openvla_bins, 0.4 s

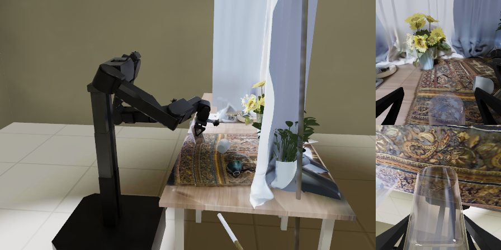R 55 40 1947, -26 83 50, -5 50 -86, 62. L 12 -71 2091, 99 -6 -8, -5 39 -92, 99. Camera 825, 0 -94 -34

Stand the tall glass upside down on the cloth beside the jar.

99 147 159 107 126 191 111 128 128 128 128 128 128 254
